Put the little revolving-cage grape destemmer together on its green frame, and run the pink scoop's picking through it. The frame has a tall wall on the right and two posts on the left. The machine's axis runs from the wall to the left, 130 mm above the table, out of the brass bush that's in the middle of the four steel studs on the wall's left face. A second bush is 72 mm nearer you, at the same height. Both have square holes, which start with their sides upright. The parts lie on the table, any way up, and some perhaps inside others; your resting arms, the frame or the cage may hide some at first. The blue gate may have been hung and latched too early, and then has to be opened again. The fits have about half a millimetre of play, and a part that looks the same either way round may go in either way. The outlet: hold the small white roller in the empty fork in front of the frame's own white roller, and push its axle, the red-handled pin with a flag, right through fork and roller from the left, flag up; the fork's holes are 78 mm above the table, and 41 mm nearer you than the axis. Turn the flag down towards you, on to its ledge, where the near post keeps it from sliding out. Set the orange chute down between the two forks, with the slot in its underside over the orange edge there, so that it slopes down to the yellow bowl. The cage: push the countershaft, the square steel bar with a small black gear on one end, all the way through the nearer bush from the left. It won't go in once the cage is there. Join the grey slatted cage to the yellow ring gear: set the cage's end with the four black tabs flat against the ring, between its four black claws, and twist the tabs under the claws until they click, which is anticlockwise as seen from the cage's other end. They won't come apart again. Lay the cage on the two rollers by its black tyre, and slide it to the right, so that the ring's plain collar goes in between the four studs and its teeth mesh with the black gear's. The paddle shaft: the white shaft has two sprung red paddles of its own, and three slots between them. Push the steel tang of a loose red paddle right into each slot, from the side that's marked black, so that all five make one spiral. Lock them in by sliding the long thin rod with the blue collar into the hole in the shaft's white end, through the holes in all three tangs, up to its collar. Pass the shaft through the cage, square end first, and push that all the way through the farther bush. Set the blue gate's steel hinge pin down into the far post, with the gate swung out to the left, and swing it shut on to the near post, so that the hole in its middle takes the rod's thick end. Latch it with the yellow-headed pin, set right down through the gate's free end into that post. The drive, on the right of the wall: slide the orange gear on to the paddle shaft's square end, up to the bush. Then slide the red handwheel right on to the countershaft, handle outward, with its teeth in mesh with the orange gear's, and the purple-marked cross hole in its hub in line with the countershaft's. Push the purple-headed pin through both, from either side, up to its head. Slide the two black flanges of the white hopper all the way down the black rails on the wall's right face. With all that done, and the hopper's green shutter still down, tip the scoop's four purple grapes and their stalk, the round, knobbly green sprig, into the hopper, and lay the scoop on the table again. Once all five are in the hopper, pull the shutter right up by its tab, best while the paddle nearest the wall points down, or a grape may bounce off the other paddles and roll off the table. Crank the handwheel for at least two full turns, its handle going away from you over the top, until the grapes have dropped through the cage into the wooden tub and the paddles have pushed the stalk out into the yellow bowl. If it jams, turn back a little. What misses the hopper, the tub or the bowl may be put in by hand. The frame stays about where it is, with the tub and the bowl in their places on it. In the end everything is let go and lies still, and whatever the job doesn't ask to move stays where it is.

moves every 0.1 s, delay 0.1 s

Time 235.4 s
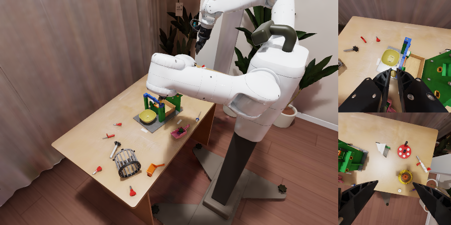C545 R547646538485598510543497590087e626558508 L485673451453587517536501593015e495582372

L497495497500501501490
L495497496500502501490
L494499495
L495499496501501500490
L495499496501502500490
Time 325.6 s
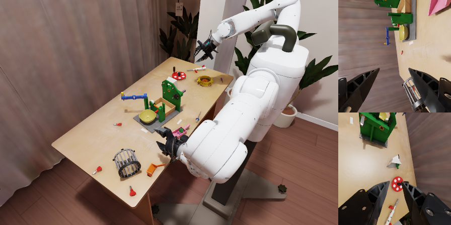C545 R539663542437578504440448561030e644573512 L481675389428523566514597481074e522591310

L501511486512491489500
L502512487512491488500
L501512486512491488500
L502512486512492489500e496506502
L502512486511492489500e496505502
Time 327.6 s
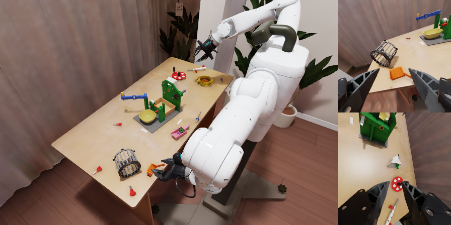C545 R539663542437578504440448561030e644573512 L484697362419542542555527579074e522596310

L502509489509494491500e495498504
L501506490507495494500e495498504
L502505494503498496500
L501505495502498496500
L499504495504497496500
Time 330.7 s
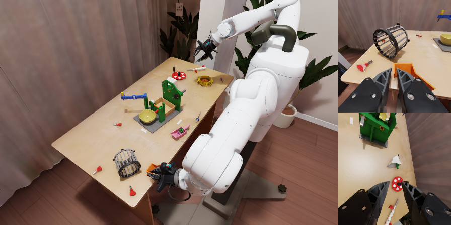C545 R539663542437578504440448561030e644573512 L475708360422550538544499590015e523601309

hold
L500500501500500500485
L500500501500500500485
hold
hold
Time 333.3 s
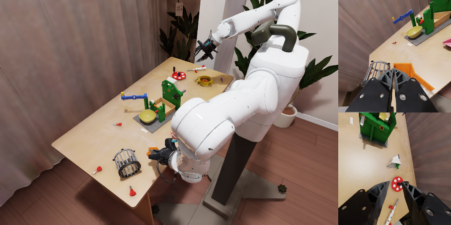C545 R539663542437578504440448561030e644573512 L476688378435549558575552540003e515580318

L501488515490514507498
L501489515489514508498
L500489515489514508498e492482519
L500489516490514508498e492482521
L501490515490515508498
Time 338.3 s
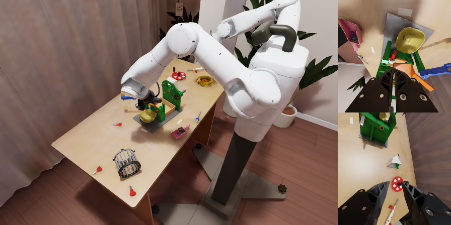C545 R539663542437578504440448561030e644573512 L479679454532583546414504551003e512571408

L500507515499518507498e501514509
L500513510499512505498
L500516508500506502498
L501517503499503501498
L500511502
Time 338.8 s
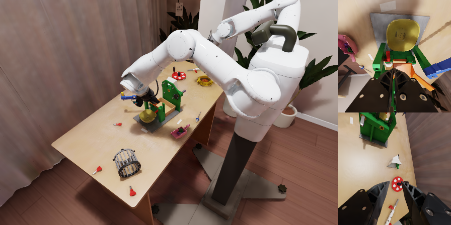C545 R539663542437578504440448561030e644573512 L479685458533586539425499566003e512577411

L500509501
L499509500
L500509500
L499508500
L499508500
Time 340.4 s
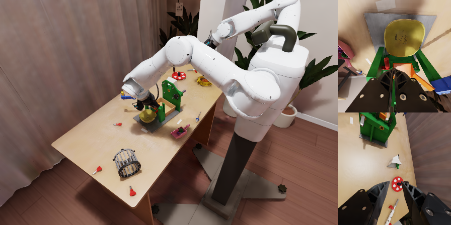C545 R539663542437578504440448561030e644573512 L479692459533586538425499567003e511583412

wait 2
L500502501500501500498
L499505501
L499506501
L499507500
L499507500
L500507499
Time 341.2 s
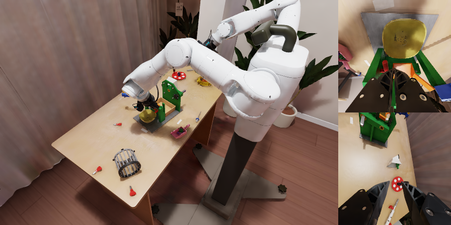C545 R539663542437578504440448561030e644573512 L479694459533586538426499567002e510585413

L500507499
L501506499
L500500500
L500500500
hold
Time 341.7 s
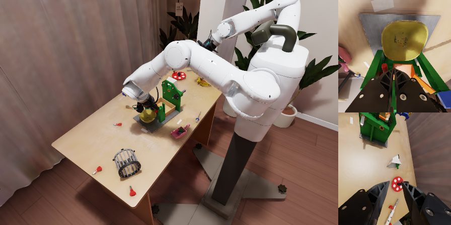C545 R539663542437578504440448561030e644573512 L478696459533586538426499568003e510587413

hold
L500503500
L500505500
L500500500
L500500500
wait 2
L500503500
L500506500
L500500500
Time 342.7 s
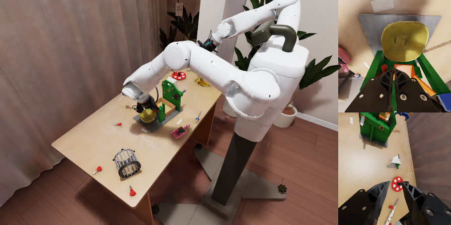C545 R539663542437578504440448561030e644573512 L478697459534586537426499568003e510587412

L500500500
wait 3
L500503500
L500505500
L500500500
L500500500
L501500500
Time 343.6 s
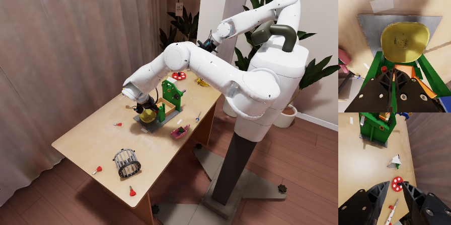C545 R539663542437578504440448561030e644573512 L478697459534586537427499568004e510588412

L501499499
hold
hold
hold
L501498499499499498497
L502498499497498497497
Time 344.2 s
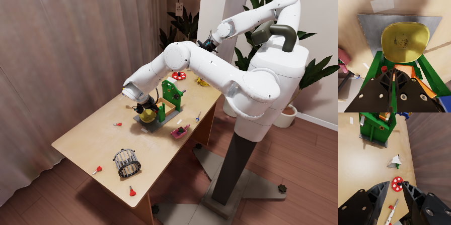C545 R539663542437578504440448561030e644573512 L478697459533586538426499567004e510588412

L502498500497498496497
L501498501498497496498
L501500501499498498498
hold
hold
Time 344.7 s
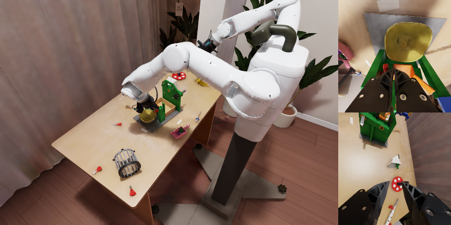C545 R539663542437578504440448561029e644573512 L479696458536586536424505565003e509588411

hold
L501503500
L501505500
L501507500
L500500500
L500500500
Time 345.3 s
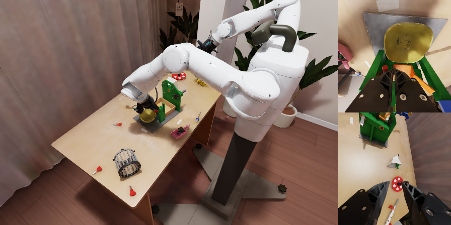C545 R539663542437578504440448561029e644573512 L478697458536586535424505565003e509589411

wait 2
L500503500
L500506500
L500500500
L500500500
L500500500
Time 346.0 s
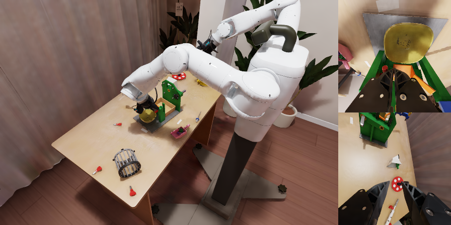C545 R539663542437578504440448561029e644573512 L478697458536586535424505565003e509589411

hold
hold
L501499500500500502498
L501499500499500504498
L501499500499500504498
L501499500499499504498
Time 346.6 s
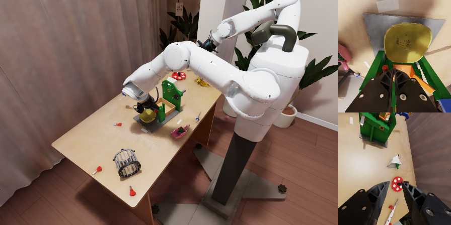C545 R539663542437578504440448561029e644573512 L479697458533588535424503564003e510587413

L501499501499499504498
L501499501499499504498
L502498501499499504498
L502498501499499504498
L501498501
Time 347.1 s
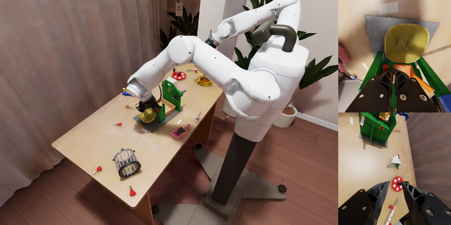C545 R539663542437578504440448561029e644573512 L479697459526590534422499562003e514583416

L500500500
hold
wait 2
L500503501
L501506501
L501506501
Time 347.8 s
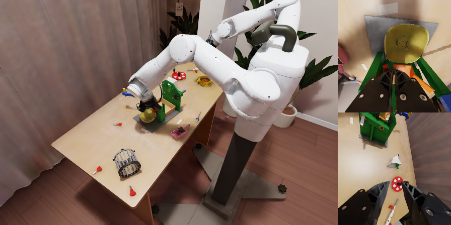C545 R539663542437578504440448561029e644573512 L479698459525591534422498562003e515583417

L500500500
L500500500
L500500500
hold
L500500500500500500514
L500500500500500500507
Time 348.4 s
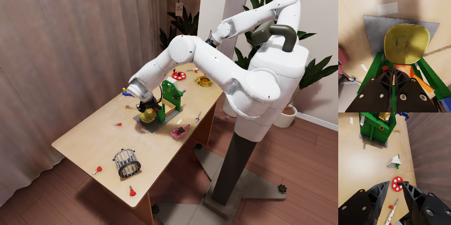C545 R539663542437578504440448561029e644573512 L479698459525591534422498563004e514584417

hold
hold
hold
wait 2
L498491496
L496483493
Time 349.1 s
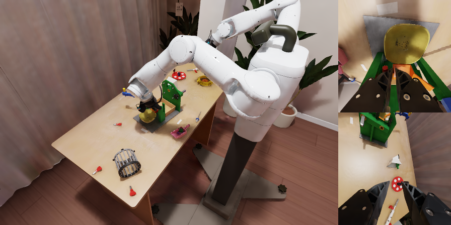C545 R539663542437578504440448561029e644573512 L479698458525591534422498563008e514583416

L491472490
L489466487
L491477492
L495492498
Le497498496
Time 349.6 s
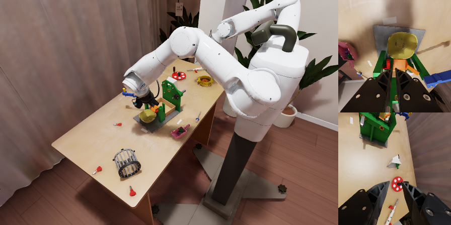C545 R539663542437578504440448561029e644573512 L476687455525591534422498563008e515575414

hold
L500498501
hold
hold
hold
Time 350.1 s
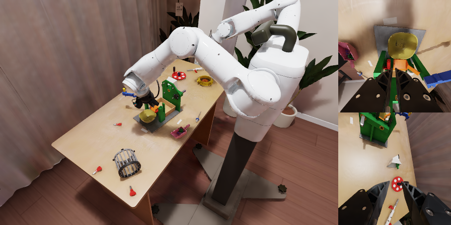C545 R539663542437578504440448561029e644573512 L476687454525591534422498563008e515575414

hold
L501502505497506502491
L503503511494512503491
L504503515493515504500
L504504515492516504500
L504504515492516504500
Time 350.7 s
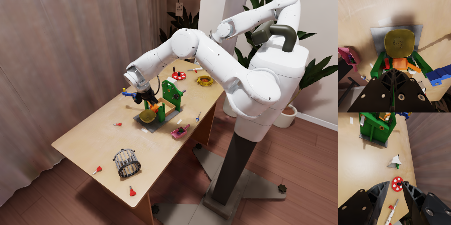C545 R539663542437578504440448561029e644573512 L477688458525595519436502577000e516580417

L503504515493515504500e500516506
L502504514493515504500e499518504
L504503517494515503500
L504506514494513503500
L504509511496509502500
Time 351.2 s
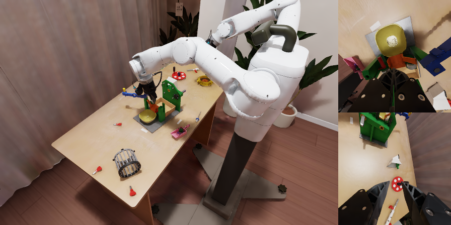C545 R539663542437578504440448561029e644573512 L478689464522598501456509589000e518587421

L502507506498505501500
L500507502
L499507500
L500509499
L499508499
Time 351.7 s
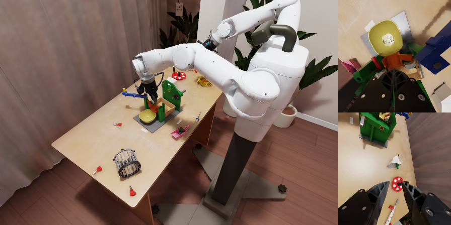C545 R539663542437578504440448561029e644573512 L479693467521598497462511592000e518594422

L499508499e493507495
L499506500e493506494
L503503503
L501501502
hold
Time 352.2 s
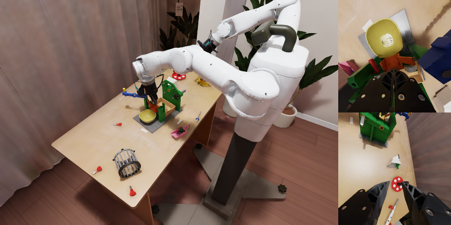C545 R539663542437578504440448561029e644573512 L479695466520598497462511592000e516596421

hold
hold
L500504499
L500506500
L500505500
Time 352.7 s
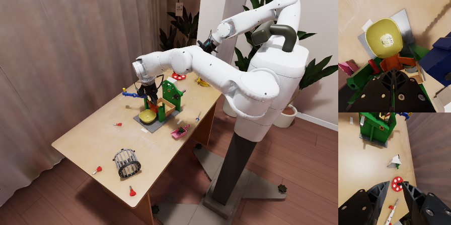C545 R539663542437578504440448561029e644573512 L479696466521598497462511592000e516596420

L499505500
L499507499
L500505499
L500504498
L500500500
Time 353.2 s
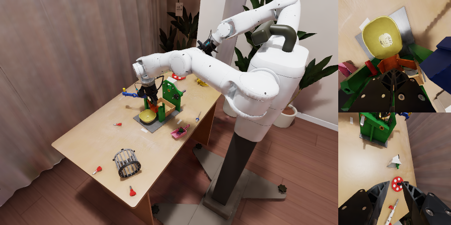C545 R539663542437578504440448561029e644573512 L479698467520598498462510592000e516598420

hold
hold
hold
L500493500
L500485499
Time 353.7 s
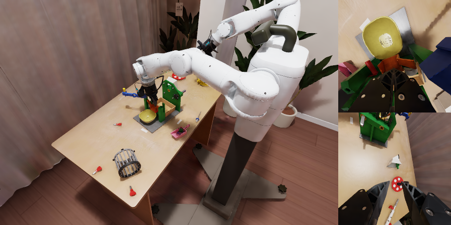C545 R539663542437578504440448561029e644573512 L479697467521598497462511592000e516597420

L500479500
L501479501
L501487501
L501495501
L502499501
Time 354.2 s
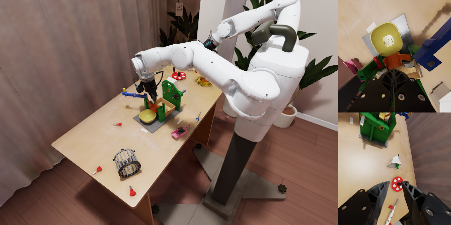C545 R539663542437578504440448561029e644573512 L478690466520598497461511592000e517591420

hold
hold
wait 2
L499487498500500500540
L499475496500498500540
L494478484502491502540
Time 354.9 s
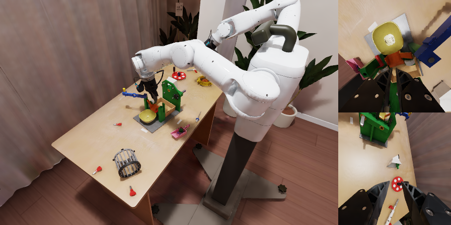C545 R539663542437578504440448561029e644573512 L479687466521598497461511592020e517588420

L490489471503485503540
L489496460501483503531
L489497462501482503516e494469479
L493498474501488502500e493480482
L495497477502489501500
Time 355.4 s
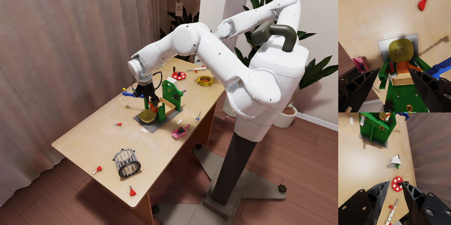C545 R539663542437578504440448561029e644573512 L475683452515599505439505579074e517572414

L492498471502485502500
L492498474501488502500
L492498473502488502500
L490499469503485503500
L492499472501488502500
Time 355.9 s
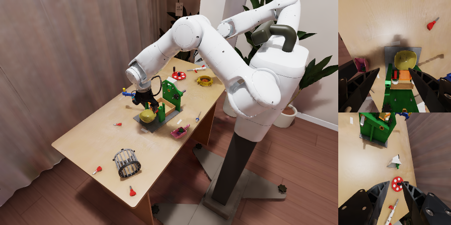C545 R539663542437578504440448561029e644573512 L472682440510599513423499564074e517564408

L493499474501488501500
L490499470502485502500
L492499473501488502500
L493499474501488502500
L490499469502484503500
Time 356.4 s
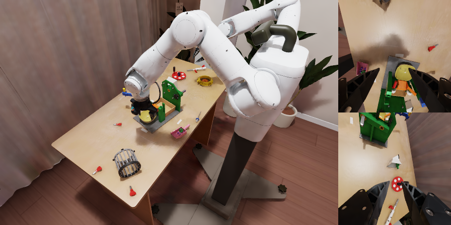C545 R539663542437578504440448561029e644573512 L468682427503598517411495545074e516559401

L493499473501488502500
L494499474501489502500
L490499469502485503500
L493499473501488501500e495494482
L493499474502488501500e496494482
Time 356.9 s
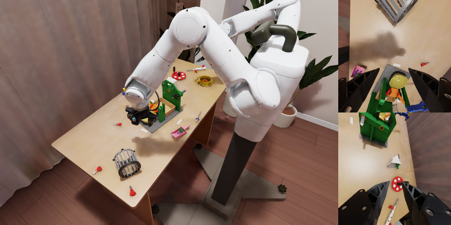C545 R539663542437578504440448561029e644573512 L464682413495598520403490523074e515555395

L490499470503485503500
L494500474501488502500
L494499474501488502500
L490499468502484503500
L493500473501488501500
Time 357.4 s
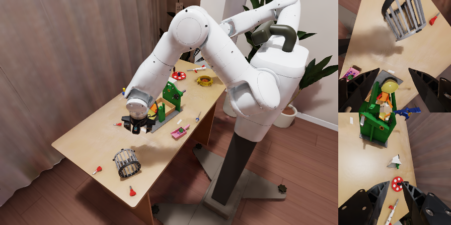C545 R539663542437578504440448561029e644573512 L460681401486597522401486500074e513553388

L494500474501489501500
L491499469502485503500
L494500473501488502500
L495499476501489501500
L492499475502487502500
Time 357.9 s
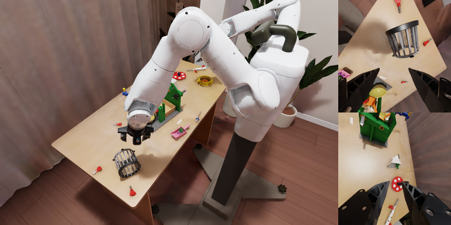C545 R539663542437578504440448561029e644573512 L457681388478595521404483478074e512552381

L493500473502488502500
L497500484501493501500
L497500487500494501500
L496500486500494501500
L497500485501494501500
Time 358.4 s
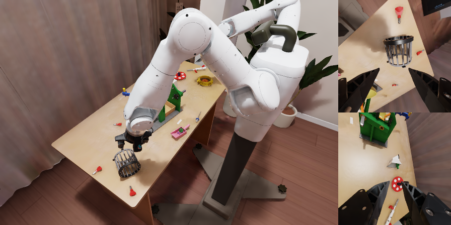C545 R539663542437578504440448561029e644573512 L454680379472594519409481462074e511551376

L497500488501495501500
L498500490500496501500
L498500491500496501500
L498500491500496500500
L498500490500496500500
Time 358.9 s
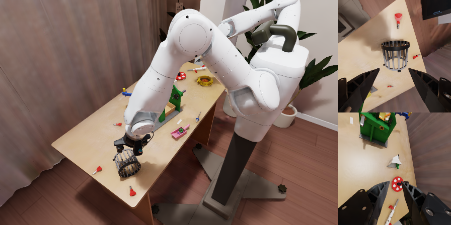C545 R539663542437578504440448561029e644573512 L453680375470594518412480456074e511551374

L497500492501497501500
L498500495
L499500497
L500500498
L500500498
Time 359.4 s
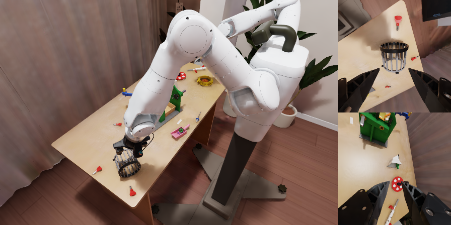C545 R539663542437578504440448561029e644573512 L453680373469593518414480453074e511551372

L500500498
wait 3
L498505500499500499460
L497510501499500499460
L496512504500500500474
L496512503500500500493
L496513504
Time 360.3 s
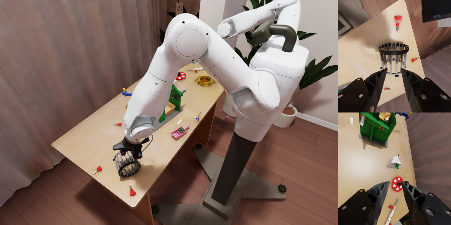C545 R539663542437578504440448561029e644573512 L452684373469594517414480453035e509554373

L495513503
L497510503
L497508503
L497508503
L497508503
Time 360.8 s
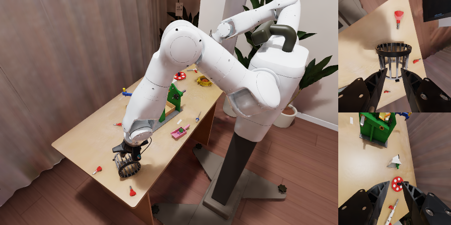C545 R539663542437578504440448561029e644573512 L450689374469594517414480453035e506558373

L497507503
L497507503
L498506502
L499503501
hold
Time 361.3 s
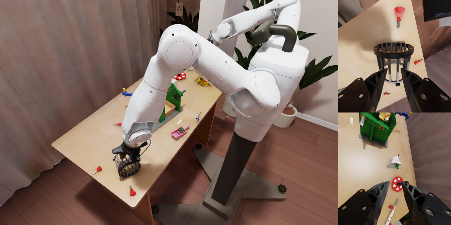C545 R539663542437578504440448561029e644573512 L449692374469594517414480453035e504561373

hold
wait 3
L500500501501500499465
L500500501501500499465
L499500500500500500477
L500500500500500500477
